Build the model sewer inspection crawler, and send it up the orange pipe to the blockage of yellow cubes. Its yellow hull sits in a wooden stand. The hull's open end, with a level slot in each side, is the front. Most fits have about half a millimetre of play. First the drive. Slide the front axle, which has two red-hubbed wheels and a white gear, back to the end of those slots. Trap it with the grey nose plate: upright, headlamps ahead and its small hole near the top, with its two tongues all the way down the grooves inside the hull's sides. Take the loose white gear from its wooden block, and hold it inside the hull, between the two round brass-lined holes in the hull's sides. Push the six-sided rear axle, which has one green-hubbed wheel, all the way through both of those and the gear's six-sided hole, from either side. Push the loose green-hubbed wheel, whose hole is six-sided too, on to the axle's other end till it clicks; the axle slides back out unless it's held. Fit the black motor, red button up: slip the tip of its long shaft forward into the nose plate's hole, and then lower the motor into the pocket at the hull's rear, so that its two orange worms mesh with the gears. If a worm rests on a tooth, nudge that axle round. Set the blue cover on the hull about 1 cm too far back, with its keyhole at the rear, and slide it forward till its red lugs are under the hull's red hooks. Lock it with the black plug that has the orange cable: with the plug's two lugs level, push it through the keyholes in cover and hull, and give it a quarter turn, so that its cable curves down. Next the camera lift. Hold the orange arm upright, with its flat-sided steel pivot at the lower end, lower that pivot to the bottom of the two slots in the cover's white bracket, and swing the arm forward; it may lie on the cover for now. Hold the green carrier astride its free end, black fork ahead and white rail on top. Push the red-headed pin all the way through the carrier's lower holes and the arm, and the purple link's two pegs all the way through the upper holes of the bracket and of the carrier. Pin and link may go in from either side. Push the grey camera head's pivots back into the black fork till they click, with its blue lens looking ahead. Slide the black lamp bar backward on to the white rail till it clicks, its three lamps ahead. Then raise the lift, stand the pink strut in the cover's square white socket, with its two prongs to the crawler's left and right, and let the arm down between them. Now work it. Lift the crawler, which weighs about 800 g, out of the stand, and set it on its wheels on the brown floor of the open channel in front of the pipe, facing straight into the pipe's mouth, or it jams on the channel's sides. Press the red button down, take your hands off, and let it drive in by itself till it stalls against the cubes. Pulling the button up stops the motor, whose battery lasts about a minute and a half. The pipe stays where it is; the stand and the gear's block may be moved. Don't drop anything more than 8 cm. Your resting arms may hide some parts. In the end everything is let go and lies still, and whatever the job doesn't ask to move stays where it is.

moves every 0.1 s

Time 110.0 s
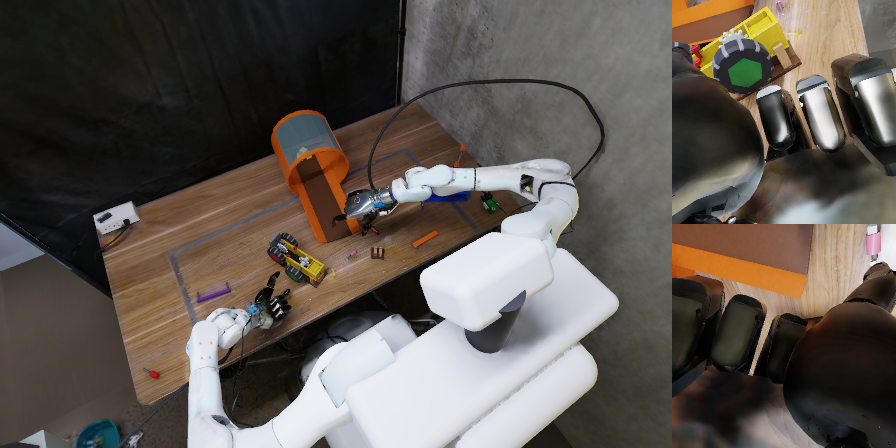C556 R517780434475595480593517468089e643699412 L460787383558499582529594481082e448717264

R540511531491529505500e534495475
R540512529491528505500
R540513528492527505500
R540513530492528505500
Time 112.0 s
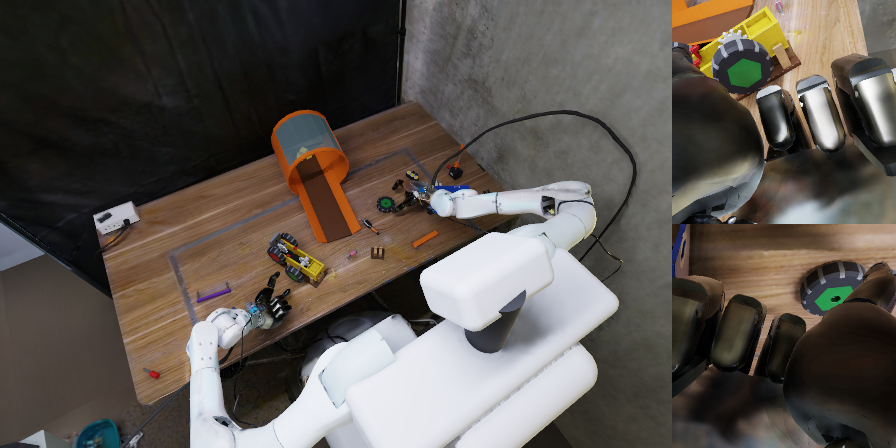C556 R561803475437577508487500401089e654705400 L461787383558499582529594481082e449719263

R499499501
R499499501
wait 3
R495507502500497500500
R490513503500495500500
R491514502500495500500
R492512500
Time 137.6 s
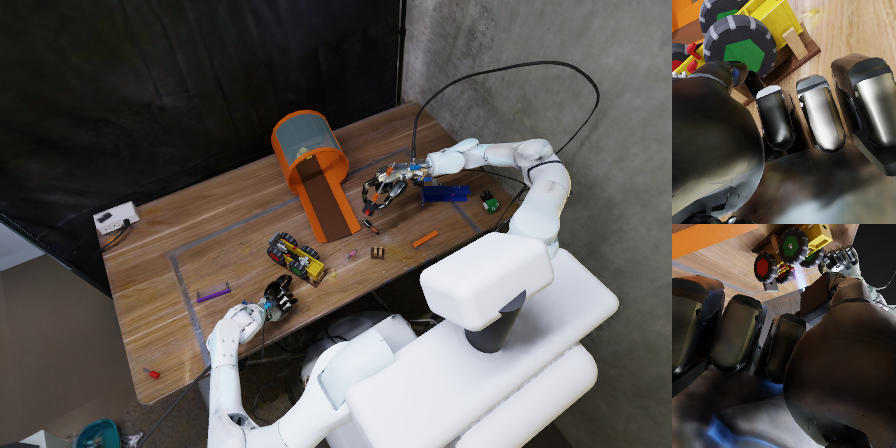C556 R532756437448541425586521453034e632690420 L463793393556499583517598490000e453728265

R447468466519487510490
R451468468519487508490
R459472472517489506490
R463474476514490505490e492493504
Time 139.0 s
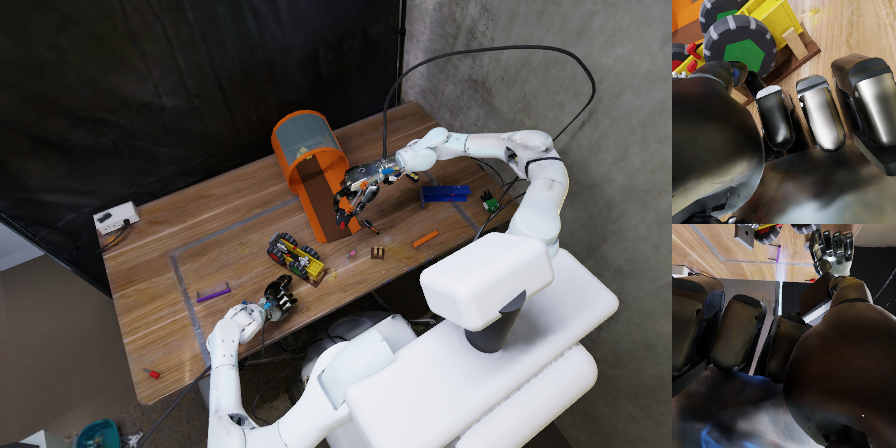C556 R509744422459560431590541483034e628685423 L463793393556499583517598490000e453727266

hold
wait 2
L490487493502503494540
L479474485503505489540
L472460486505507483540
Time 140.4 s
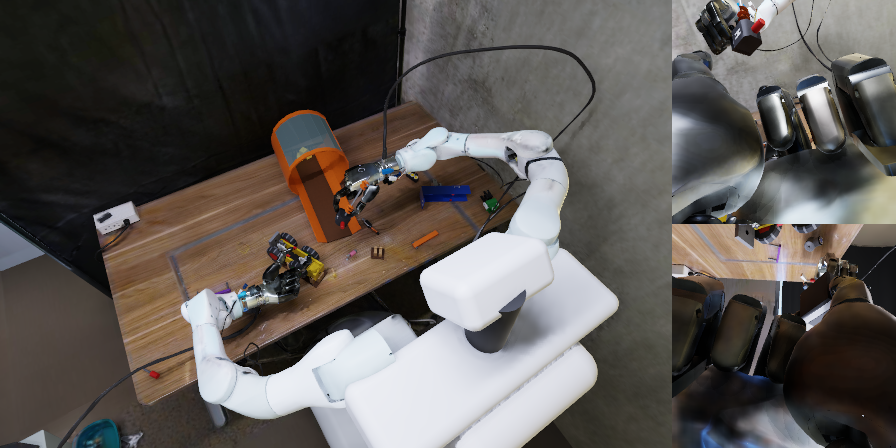C556 R509744422459560431590541483034e628685423 L477758395553432550582557491052e446726298

L558486529506510481500e514512546
L553491527505508485500e514508540
L550497524503507490500
L538492520501504494500
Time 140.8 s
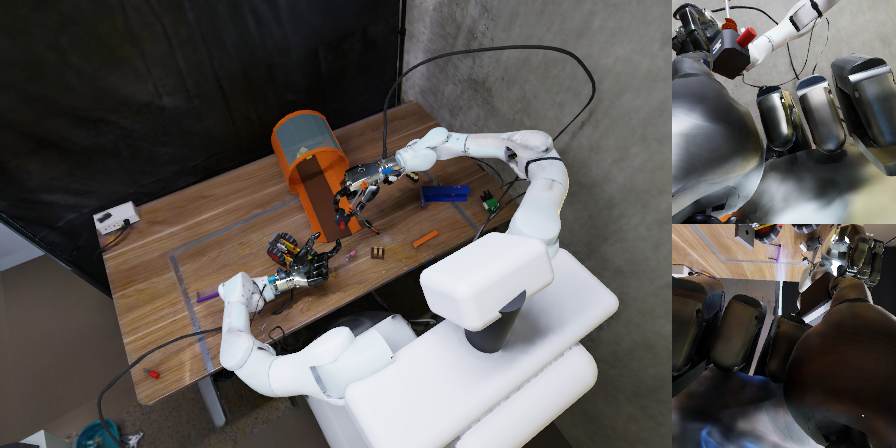C556 R509744422459560431590541483034e628685423 L497754405543420541590541485052e452731312

L529485518501502496500
L513489510e500497507
L505494503e497495504
L502502499
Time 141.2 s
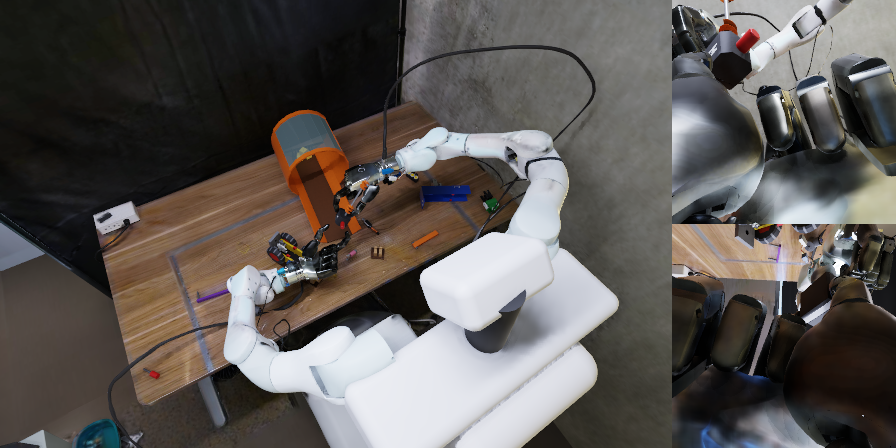C556 R509744422459560431590541483034e628685423 L502751409542419540591539484052e453731315

L502501500
hold
hold
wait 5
L504492505
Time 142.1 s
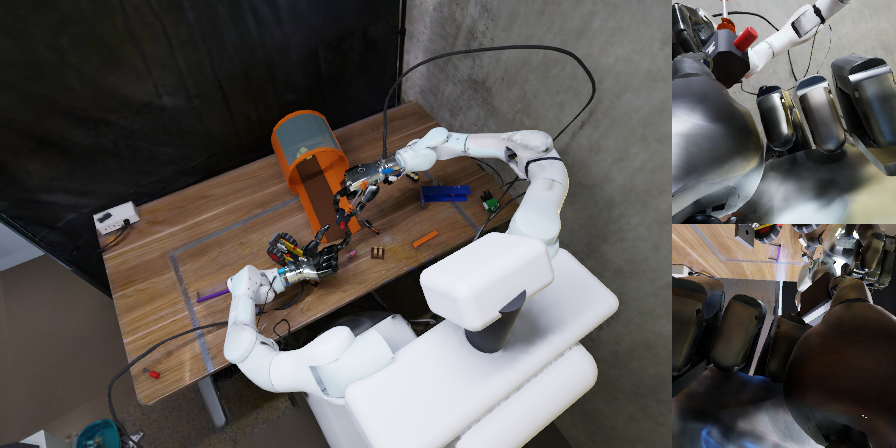C556 R509744422459560431590541483034e628685423 L503751409542419540591539484052e453731316

L508483509
L510478510
L509481508e492491501
L507486506e490488501
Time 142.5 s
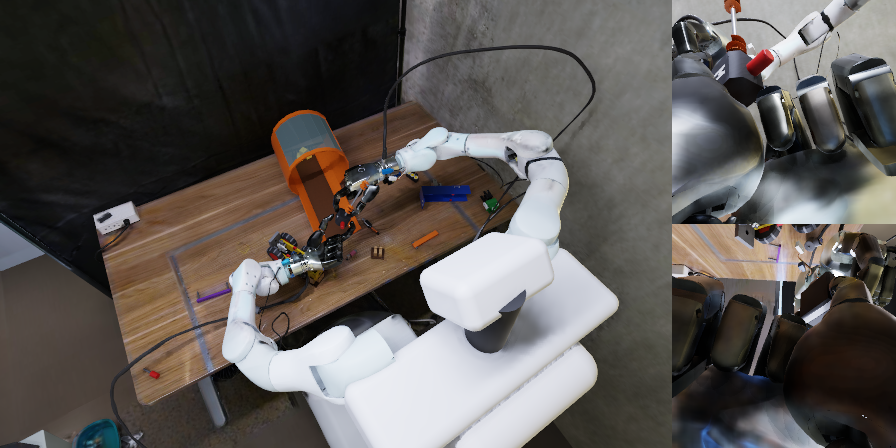C556 R509744422459560431590541483034e628685423 L506743413540418540592537485052e452730316

L507493503500501503500
L505497500499501502460
L501498499500500501460
L500501499500500500469
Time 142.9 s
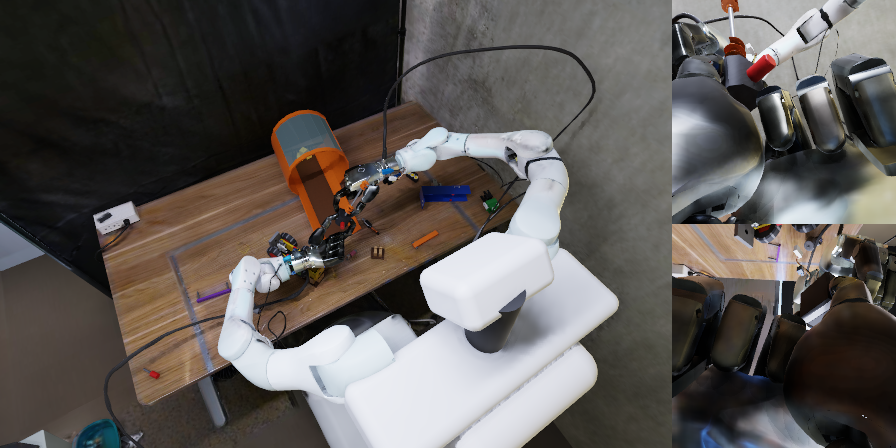C556 R509744422459560431589541483034e628685423 L507741414542419540591539485034e450728316

L500501499500500500469
L500501500500500500469
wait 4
R500500501500500500519
R500500501500500500519
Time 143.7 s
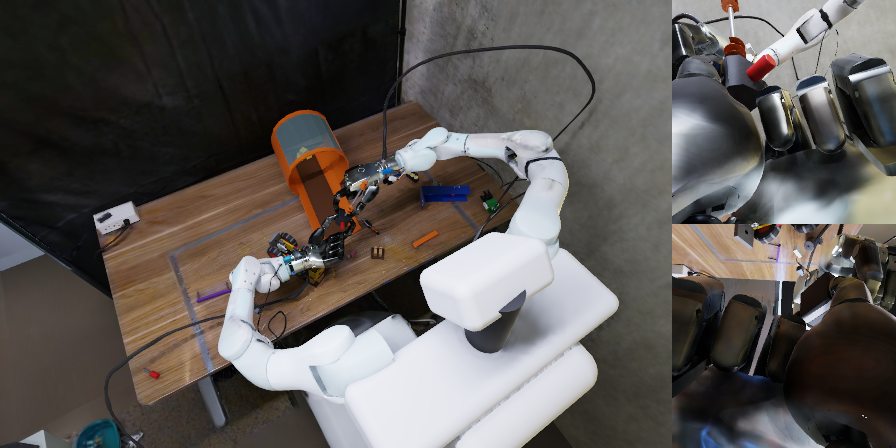C556 R509744422459560431589541483039e628685423 L507742414542419540591540484034e450728316

R500500500500500500517
L500498500
L500498500
hold
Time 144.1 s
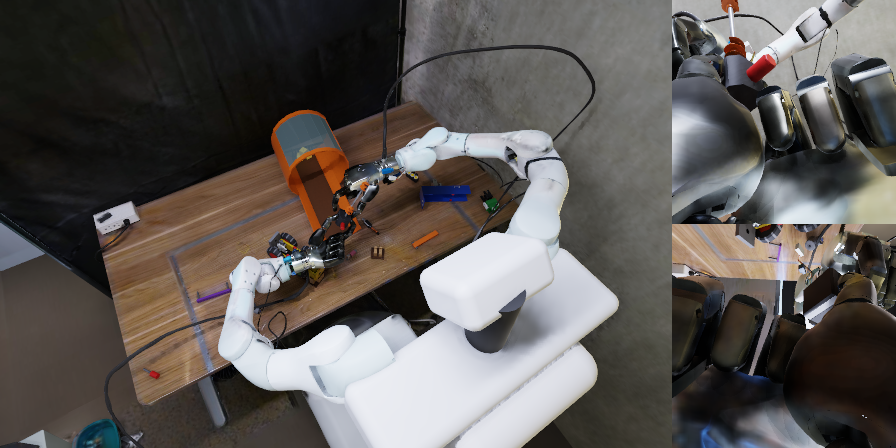C556 R509744422459560431589541483047e628685423 L507742414542419540591540484034e450728316

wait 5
R508490513
R515479526
R503478535495503495500 L501500493497497498490
R489485534489505490500 L503500485494494496490e489498468
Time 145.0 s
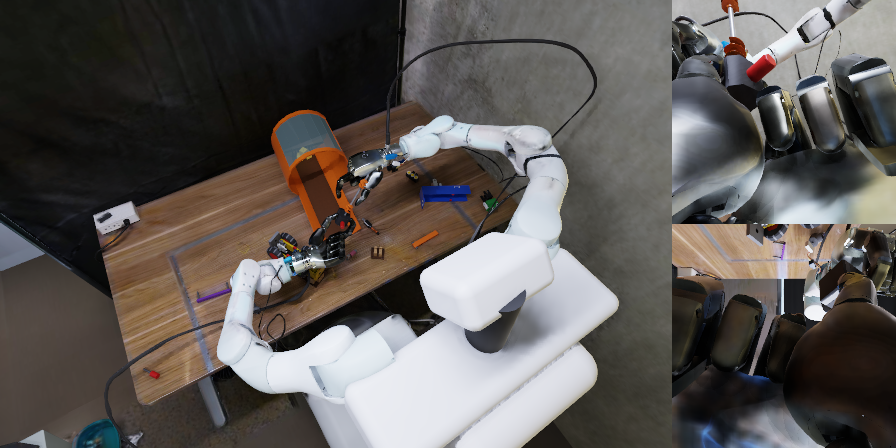C556 R511737431460557428591536478047e625683424 L507740413538419544592537487034e449728312

R470504517484505485500 L506504478493494496490e487496461
R457520505481506482500 L511508475493495496490
R452529495479505480500 L511509469488490491490
R452529495479505481500e453517502 L508511464483484487490
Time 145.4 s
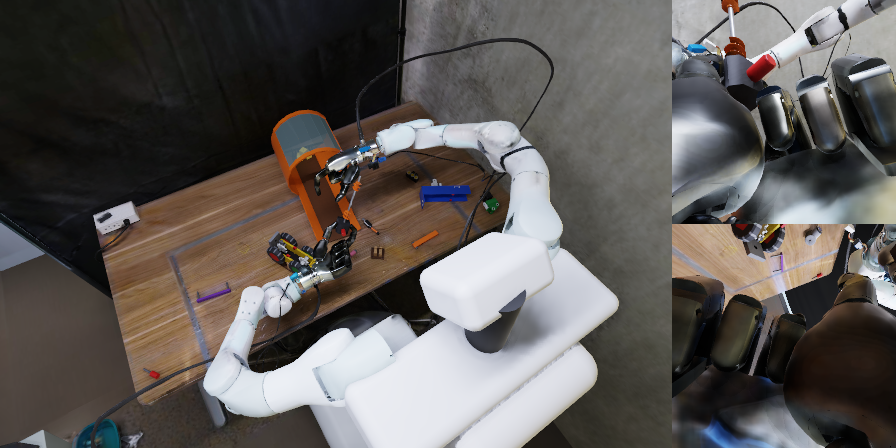C556 R497741434464545418593510465047e610683427 L507740407526421555596528496034e446726296

R451529495479506481500e452522498 L509518460481483486490
R449527494478506482500 L509517463481483484490
R452523494480505484500 L505517470480482484490
R455521495482505485500 L503518474480482484490
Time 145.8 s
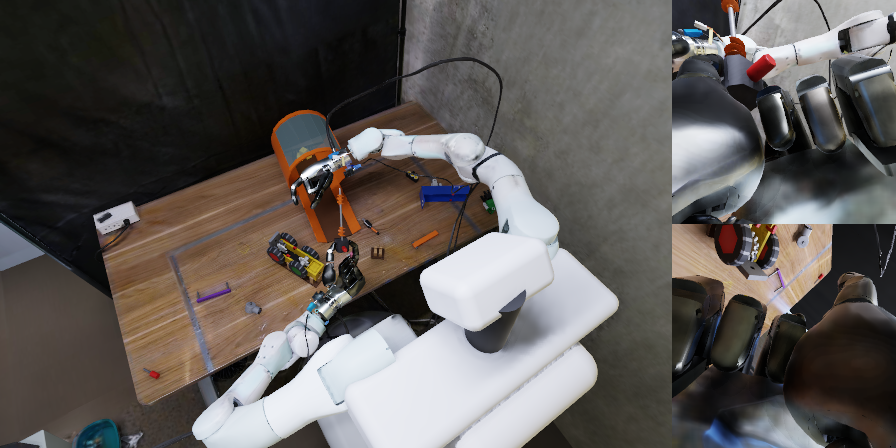C556 R477751433466526410586471459047e589692425 L506747394488440579597508521034e446720271

R467516496487504489500 L500519480481482484490
R476510496492503494500 L497520484482482484490
R482508498493502495500 L493520490482481485490
R484507499493502495500 L491521494481481485490
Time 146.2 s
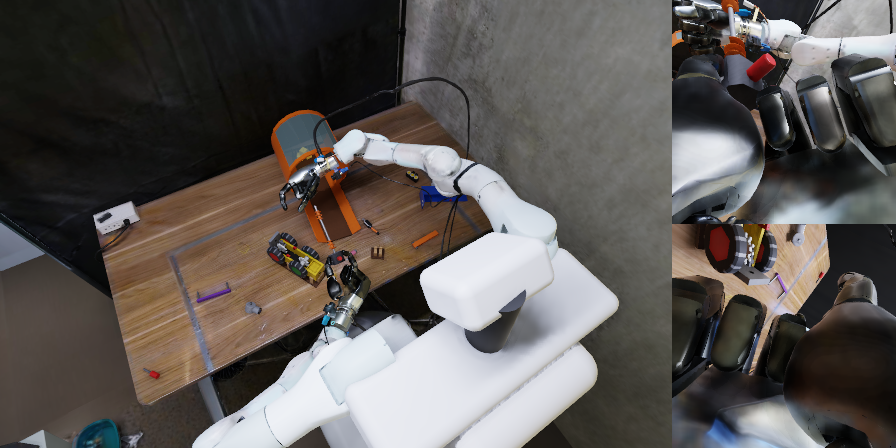C556 R469755433466519408581456461047e576698420 L502756390455468583588497547034e451719261

R488505499496502497500e481511487 L493516498486486488490
R494502498 L490512500489488489490e580538437
R498499500 L478516500488486491490e580533447
L472518498488484491490e571525463
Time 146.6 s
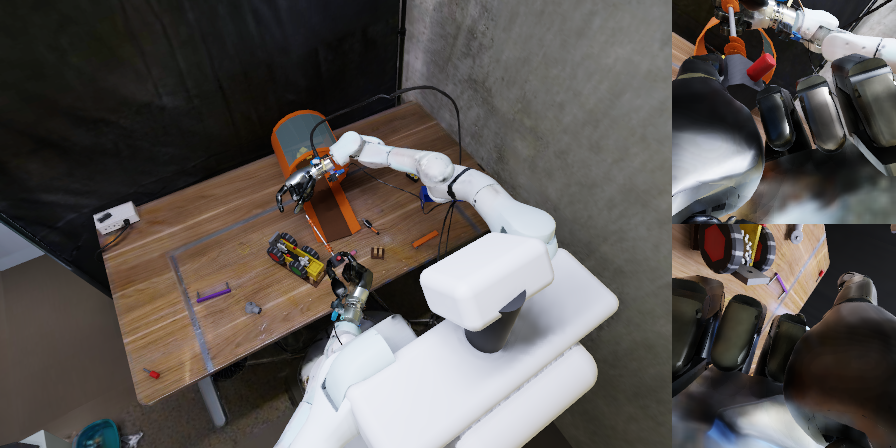C556 R467756432465517408580454461047e571701417 L501762391439489579580494560034e474732246

L472521504486482490490
L475523513484482488490
L476522519487483487490e565538523
L475519523490485489490e555535536
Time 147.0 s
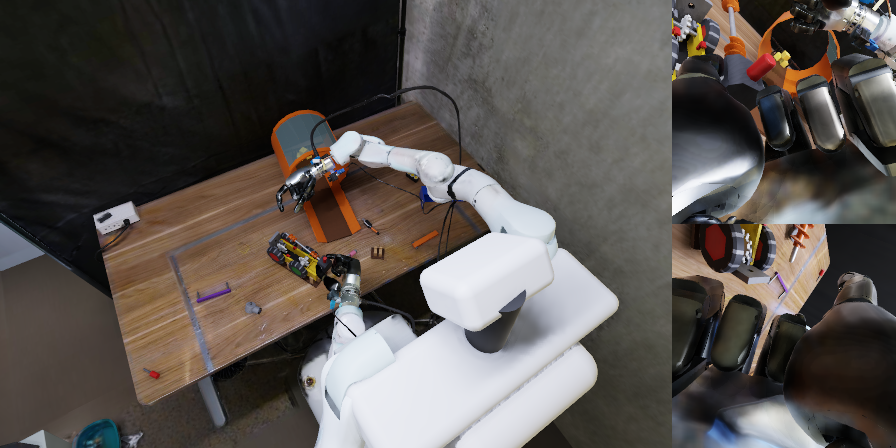C556 R467756432465517408580454461047e571701417 L491773395423516562562498578034e497744248

L480520519493490493490
L485519515496494496490
L492512508498497499490e517507512
L496504504e515503505
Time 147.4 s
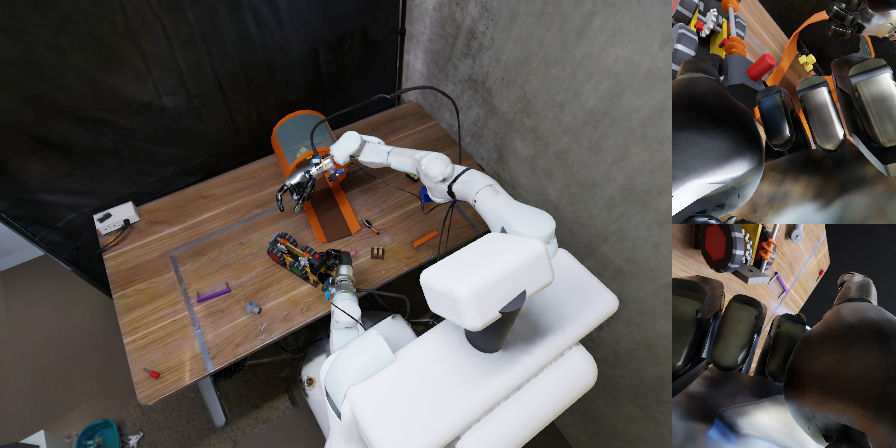C556 R467756432465517408580454461047e571701417 L486779400419523555556500583034e506750256

hold
hold
hold
hold
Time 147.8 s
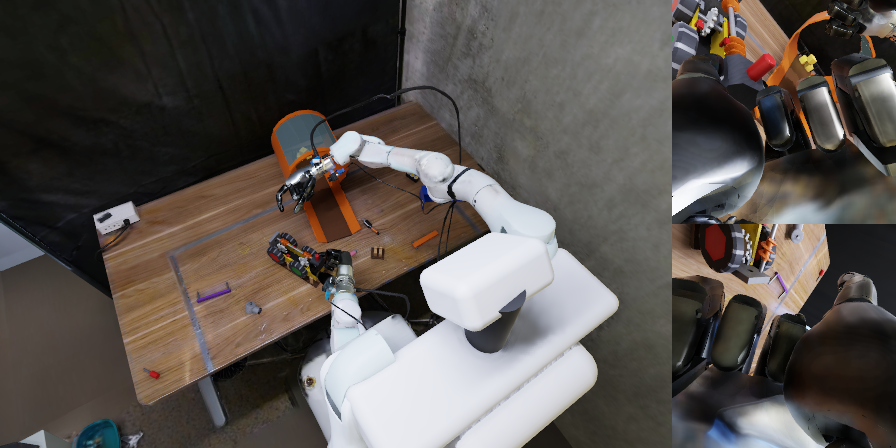C556 R467756432465517408580454461047e571701417 L486779400419523554556500583034e508750256

hold
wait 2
L500503500
L500506500
L500506500e518500501
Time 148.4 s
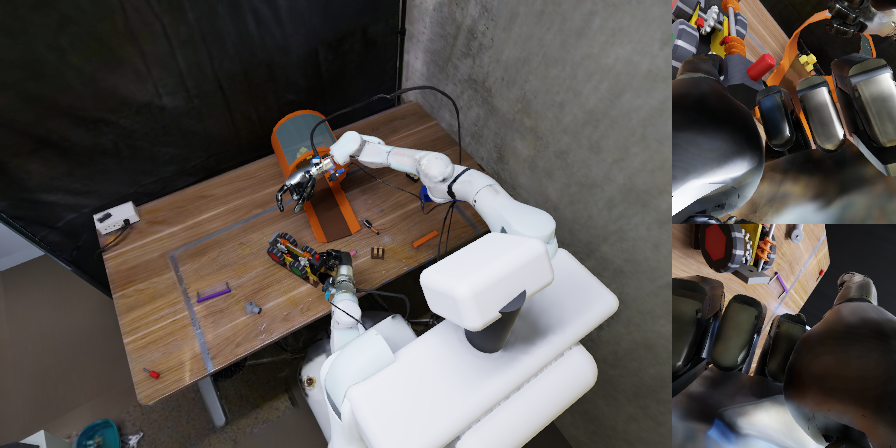C556 R467756432465517408580454461047e571701417 L486780400419522555556500583034e509750256

L499506500499500500490e524500501
L500508499
L499507498
L499506499499500499490e518499502
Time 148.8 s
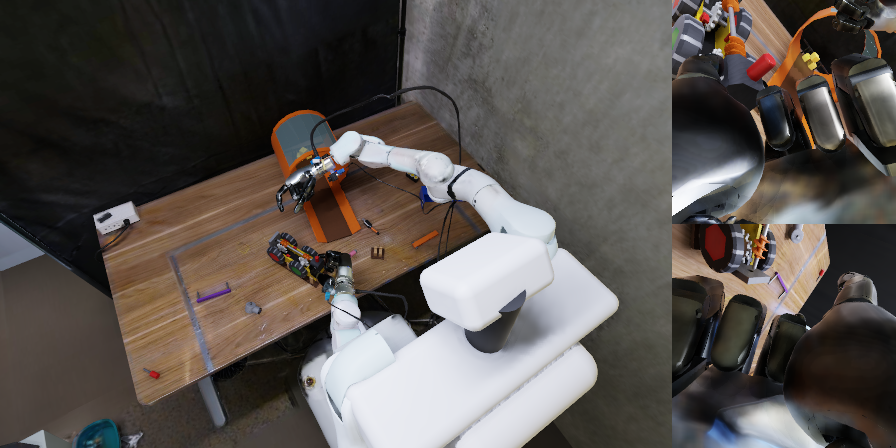C556 R467756432465517408580454461047e571701417 L486782400420523555556500583034e515750256

L500507500e524499504
L500507499
L500505499
Le505499501
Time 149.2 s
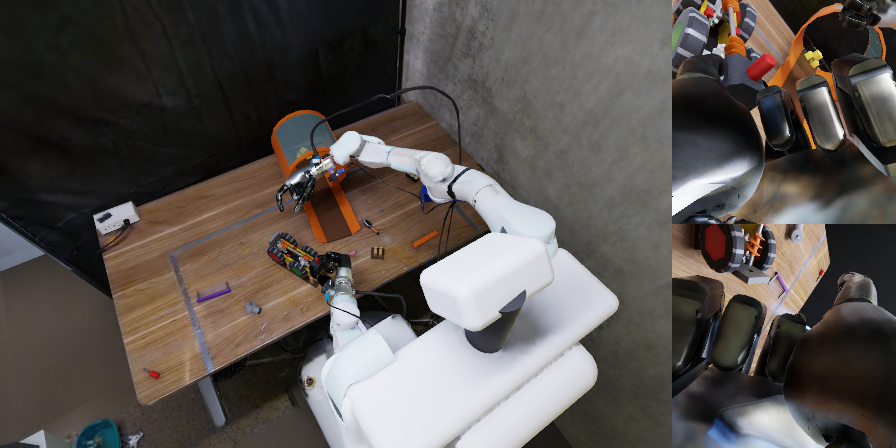C556 R467756432465517408580454461047e571701417 L486784400420524554556500583034e520750257

Le505500501
hold
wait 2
L499500500
L498499501
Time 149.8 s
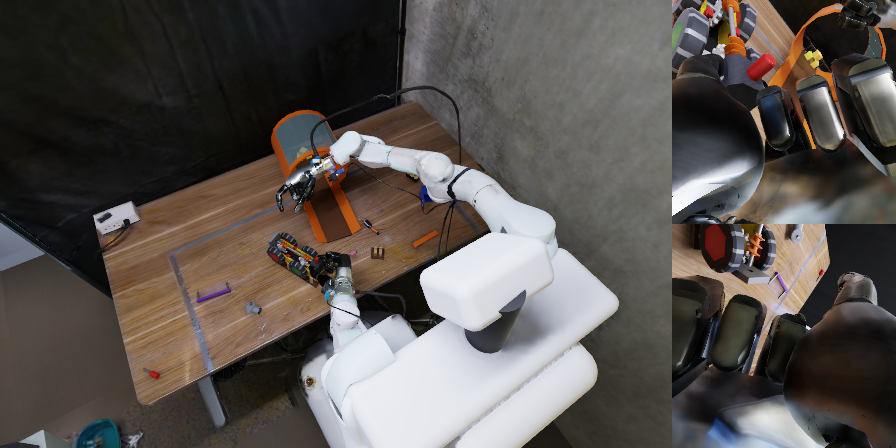C556 R467756432465517408580454461047e571701417 L486784400420524554556500583034e521750257

L497499502
L496499502e513499505
L495499502e516499506
L496501502
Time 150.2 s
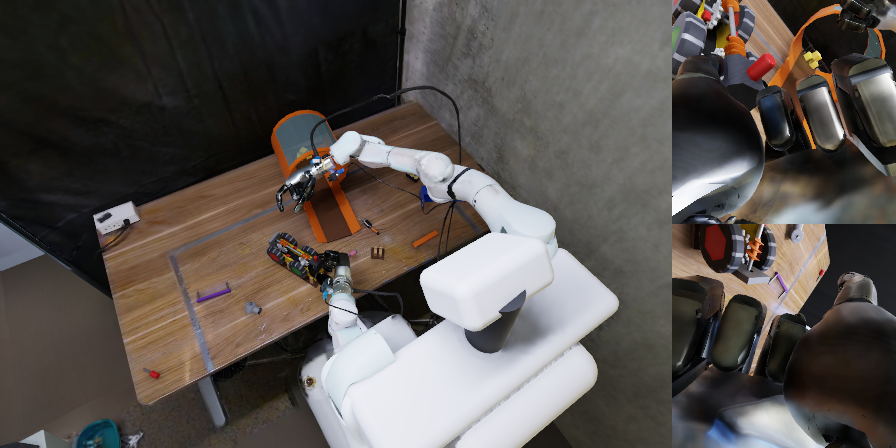C556 R467756432465517408580454461047e571701417 L485784401420524555556500583034e524750259

L495501502
L493500504
L500500500
L500500500500500500490
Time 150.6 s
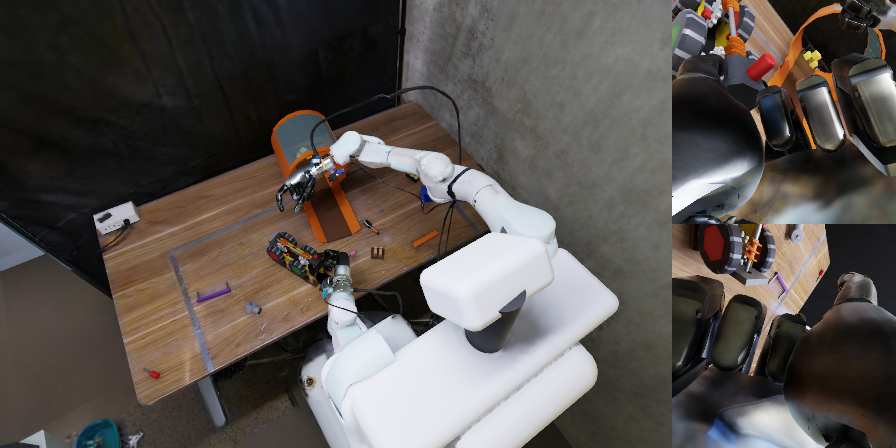C556 R467756432465517408580454461047e571701417 L485784402420524555557500582034e525750260

hold
hold
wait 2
L501500499
L502500497499500501490
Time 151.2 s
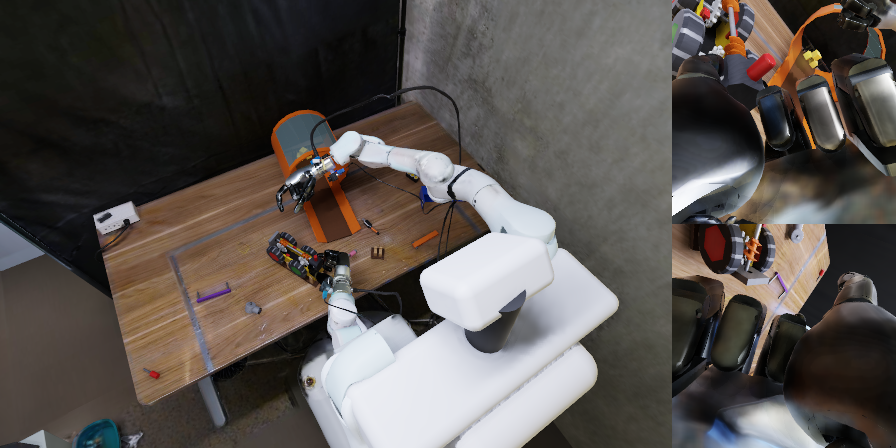C556 R467756432465517408580454461047e571701417 L485784402420524555557500582034e525750260

L501500496
L500500496
L499500498e509497499
Le509498500
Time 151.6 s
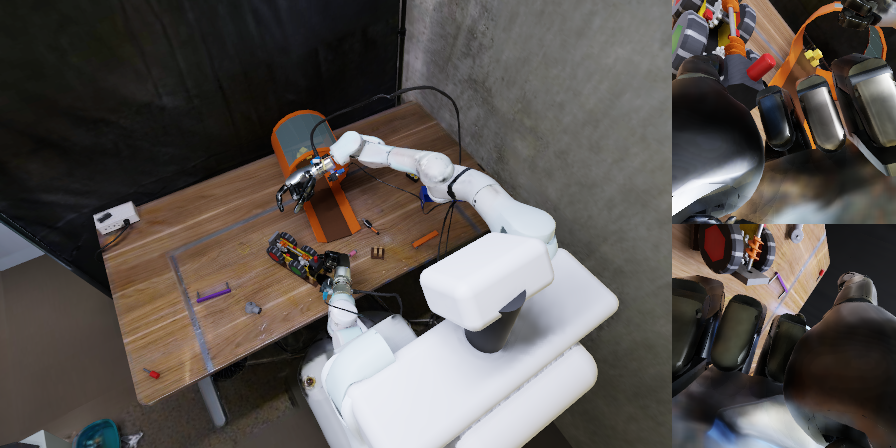C556 R467756432465517408580454461047e571701417 L485784401420524555557501582034e526749259

L498500500
L497501500
L497500502
L497499503
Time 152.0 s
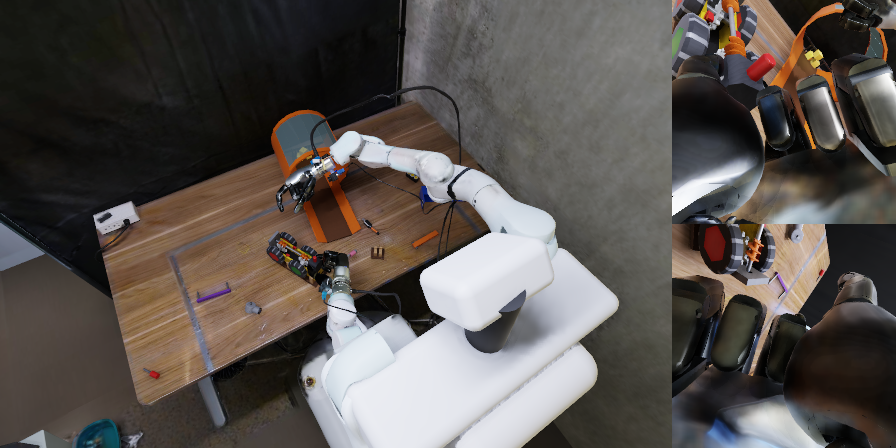C556 R467756432465517408580454461047e571701417 L484784401420524555557501582034e527750260

L496500504
L494500505e506501507
L495500503e506500506
L499500501
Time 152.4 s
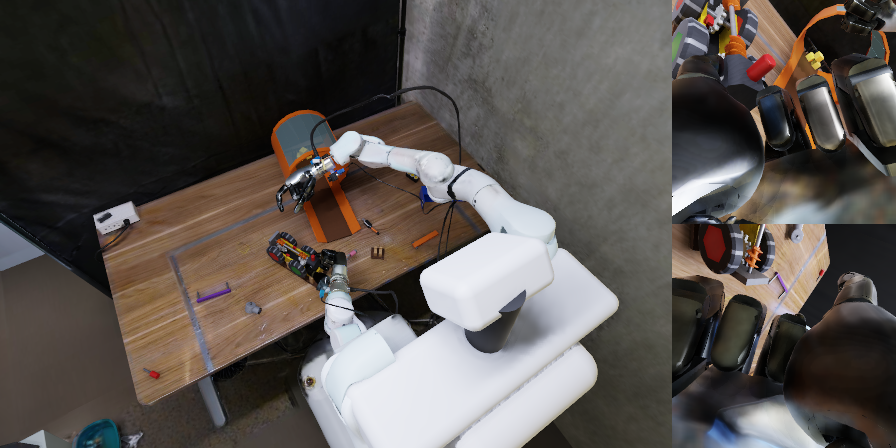C556 R467756432465517408580454461047e571701417 L483784402420524555557501582034e528750262

L500500500
hold
hold
Re500500500 Le495501498
hold
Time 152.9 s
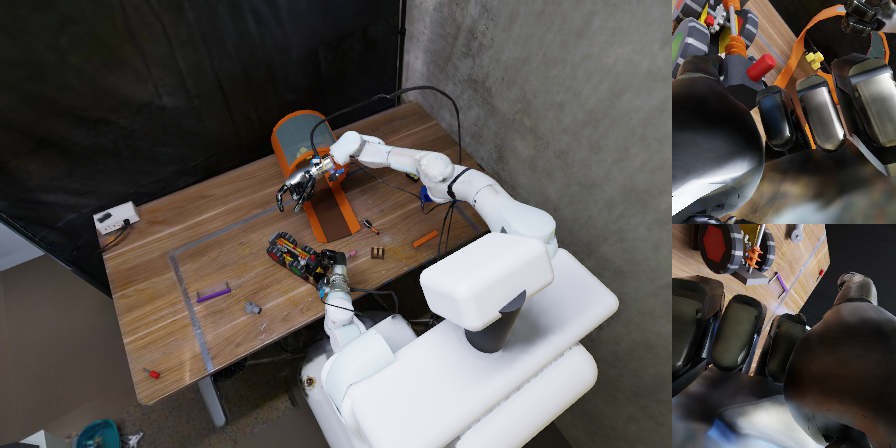C556 R467756432465517408580454461047e571701417 L483784402420524555557501582034e527750261

L500501500
L501502500502500501490
L500503501
L500505500501500502490e504498499
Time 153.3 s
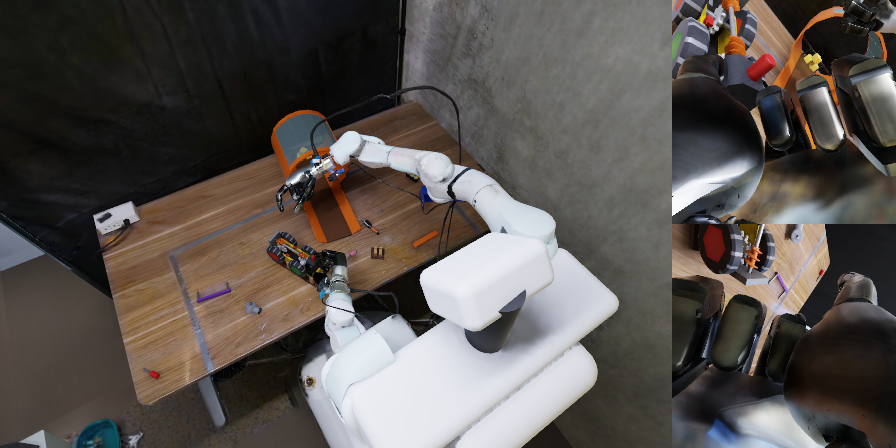C556 R467756432465517408580454461047e571701417 L483785403420522555557500582034e527750261

L500505500501500502490e505498499
L500500500
hold
hold
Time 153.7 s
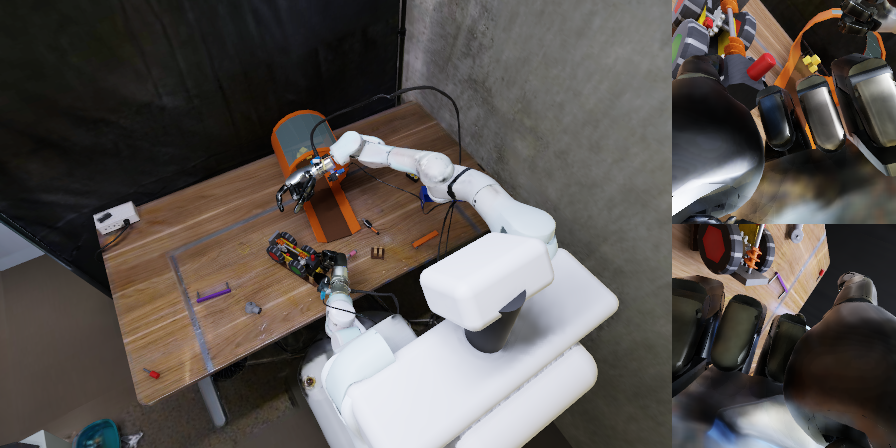C556 R467756432465517408580454461047e571701417 L483785403419520555557500582034e528750261

hold
hold
L501499501499501499490
Re500500500 Le494502500
L500497500499501498490
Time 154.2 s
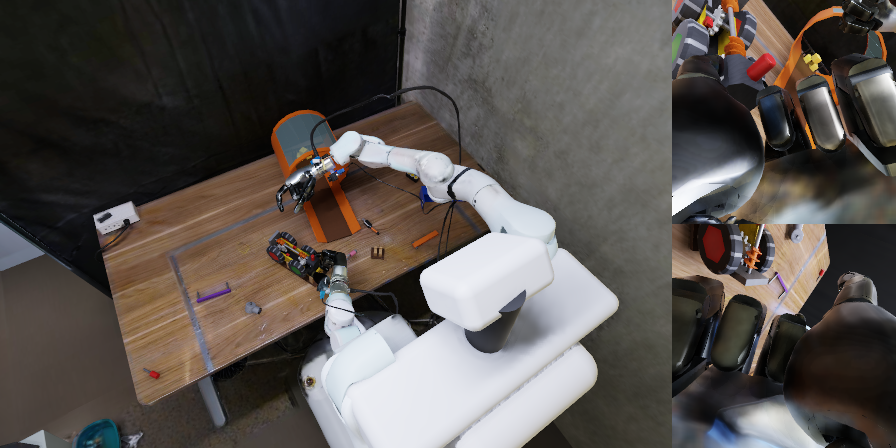C556 R467756432465517408580454461047e571701417 L483785403420522556557500582034e527750261

L501499500
L501501501500500500490
L501503500501500501490
L501504500502501502490
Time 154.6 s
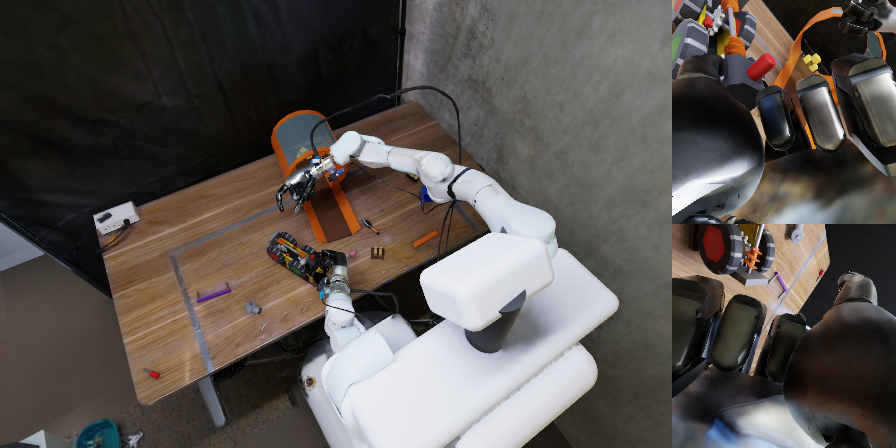C556 R467756432465517408580454461047e571701417 L483785403420521556557500582034e527750261

L501505500
L500500500
L500500500500500500490
hold
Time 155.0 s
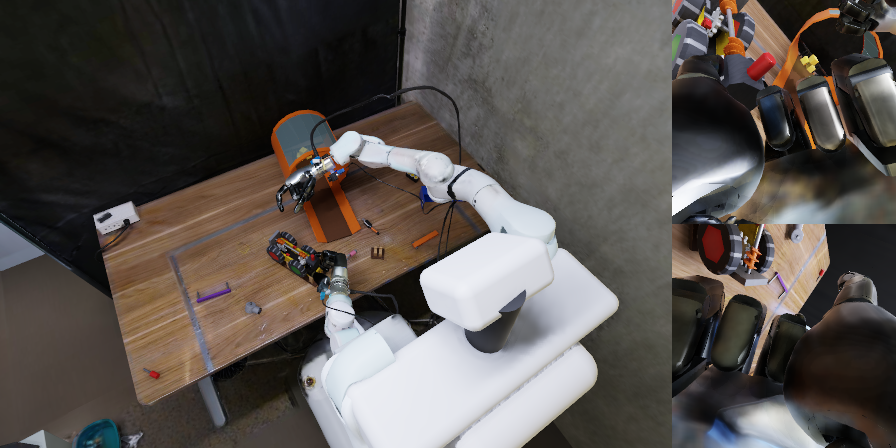C556 R467756432465517408580454461047e571701417 L482785403420519556557500582034e526750260

hold
hold
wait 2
L501499499499501500490
L501500499499501499490
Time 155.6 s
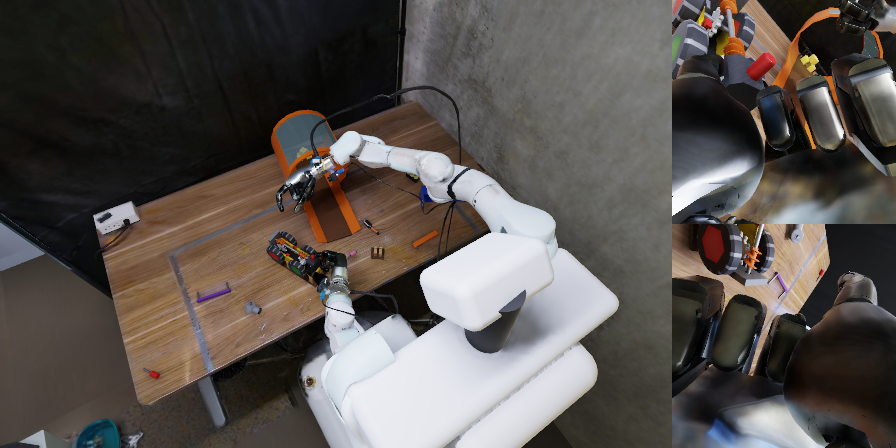C556 R467756432465517408580454461047e571701417 L483785403420519557558500582034e526750260

L501500500500501497490
L501500500499501497490
L501500500497500498490e509500506
L501499500497500500490e508500506
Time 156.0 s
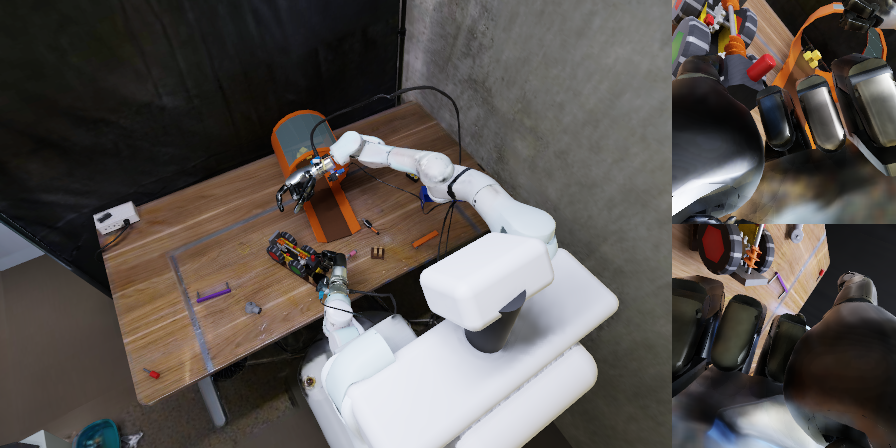C556 R467756432465517408580454461047e571701417 L483785402421523557558501581034e527750261

Re500500500 Le498501501
L500500500498500502490
L500500500500500503490
L500499500502500503490
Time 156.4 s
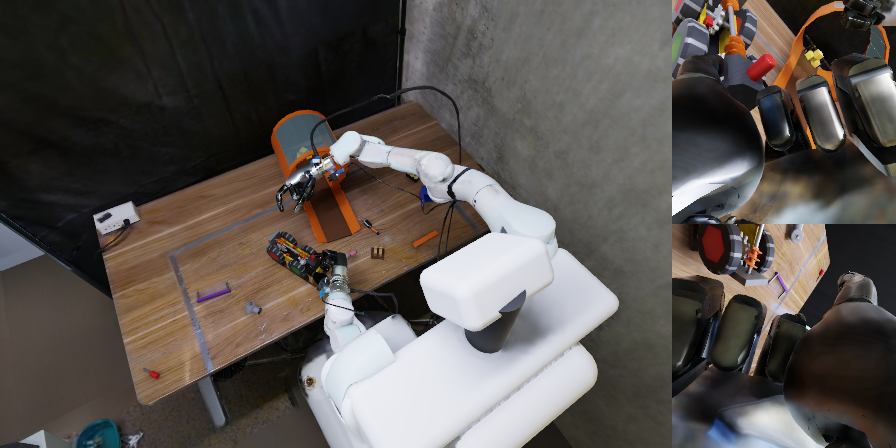C556 R467756432465517408580454461047e571701417 L483785402420521556558503581034e526750261

L500500500503500502490
L500500500504500500490
L500500500503501498490
L500500500501501497490
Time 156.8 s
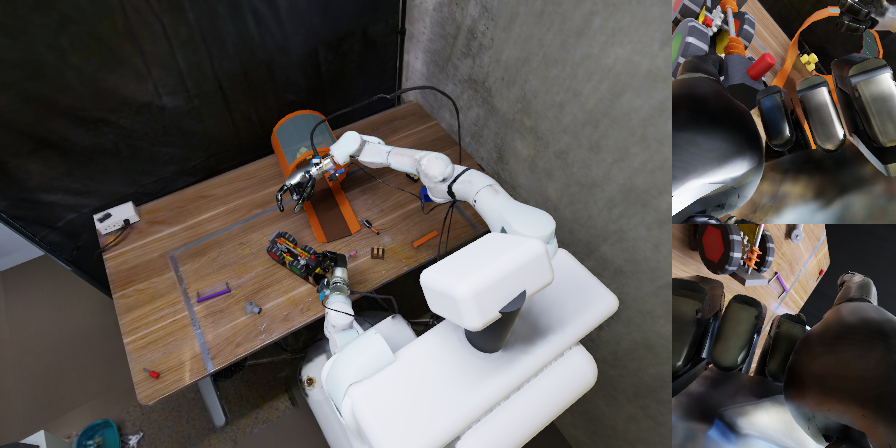C556 R467756432465517408580454461047e571701417 L483785402420520557558500581034e526750260

L501500500498500497490e508500505
L501499500497500498490e510500507
L501499500497500500490
L500500500498500502490
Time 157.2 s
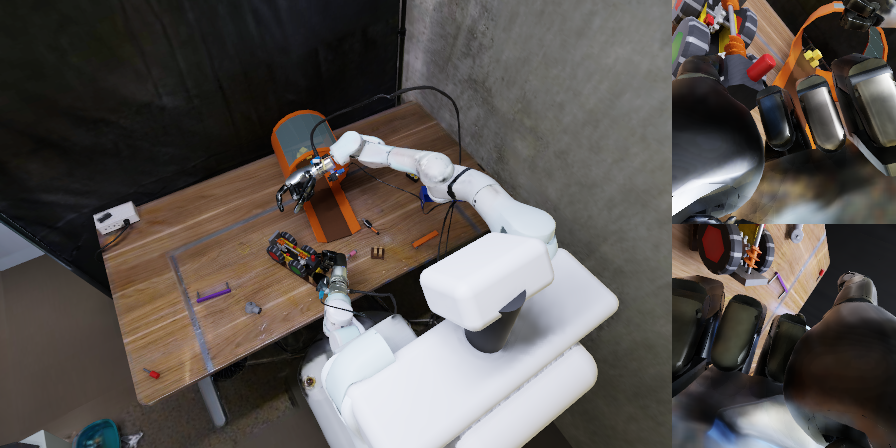C556 R467756432465517408580454461047e571701417 L483785402421523557558501581034e528750261

L500500500500500503490
L500500500501500504490
L500500500502500501490
L501500499
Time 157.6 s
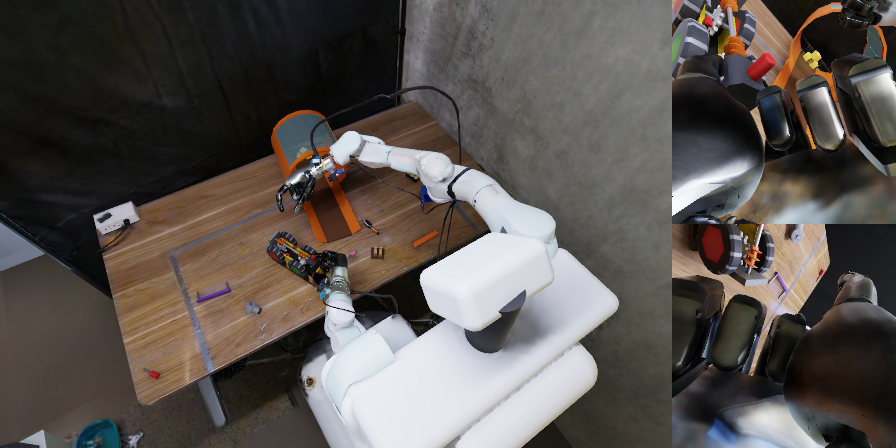C556 R467756432465517408580454461047e571701417 L483785402420520557558502581034e528750261

L500502499
L501503500502500501490
L501504500
L500505500502500502490
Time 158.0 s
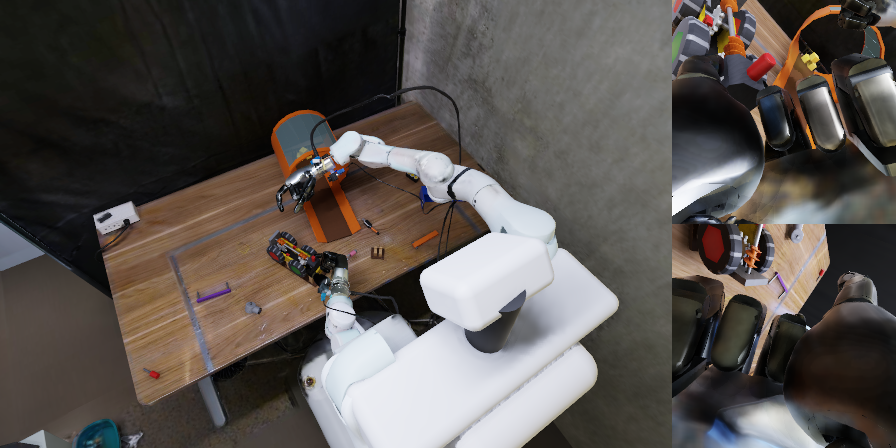C556 R467756432465517408580454461048e571701417 L483786403420517557558501581034e528749260

L500504500
L501505499501500502490
L500505499
L500506499501501501490
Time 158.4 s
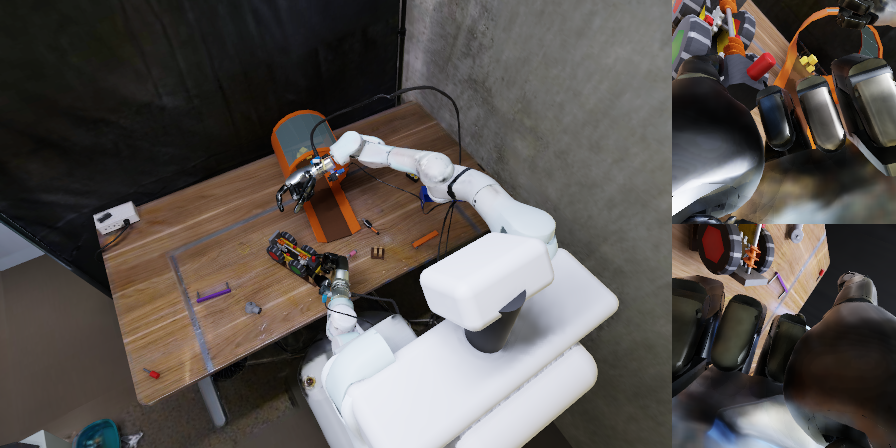C556 R467756432465517408580454461048e571701417 L483787403419514557558501581034e527749259

L500504499
L500504499
L500504499
L500504499
L500504499
L500504499
L500504499
L500504499
L501503499
L501501500
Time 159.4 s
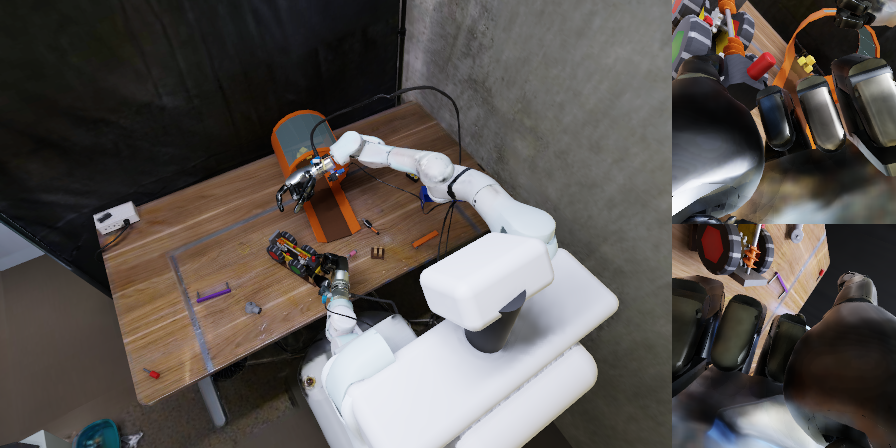C556 R467756432465517408580454461048e571701417 L483787403420513558559501581034e527749259

L500501500500500500519
L500501500500500500519
L501502499500500500516
L500502499
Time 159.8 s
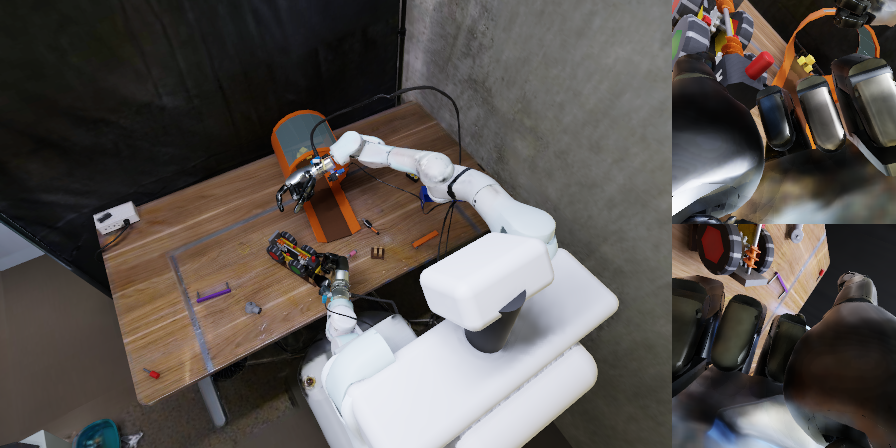C556 R467756432465517408580454461048e571701417 L483787403420513558559501581047e527749259

hold
hold
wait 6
L500482500
L500464500
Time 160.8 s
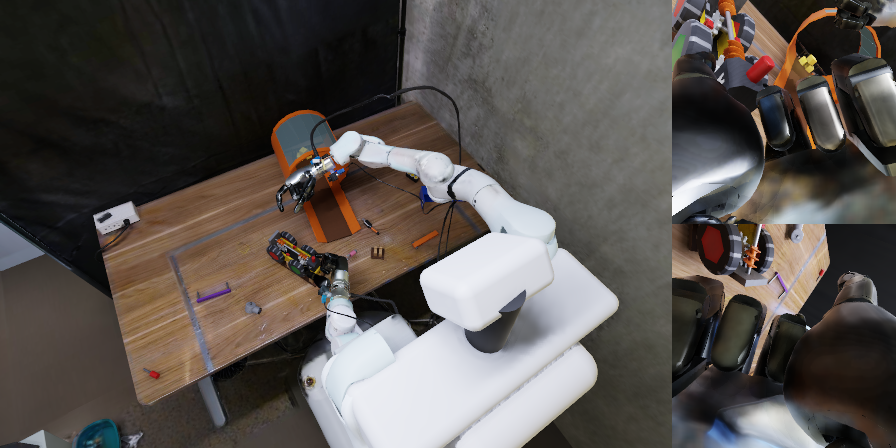C556 R467756432465517408580454461048e571701417 L483786402420514558559502581047e527749259

Re500500500 L501469502e498500499
L502474502
Re500500500 L502486501e492502499
L502478502
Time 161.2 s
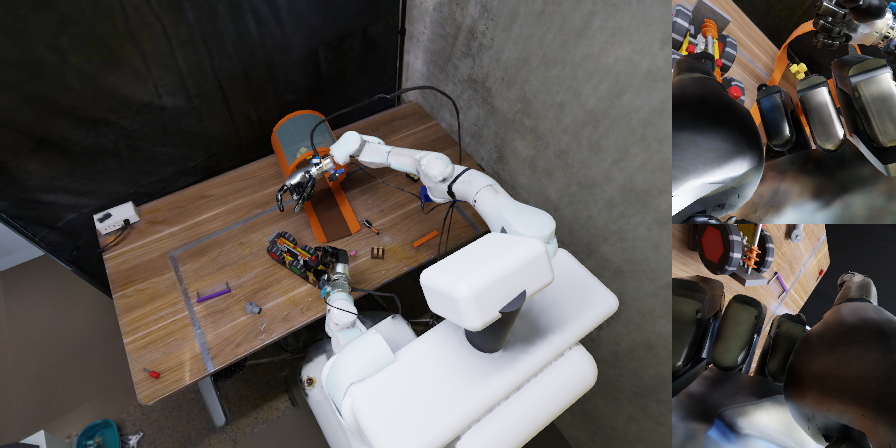C556 R467756432465517408580454461048e571701417 L483775402419514558558501581047e526749258

L501486501
L501490502
L501498501
L501499501
L501499501
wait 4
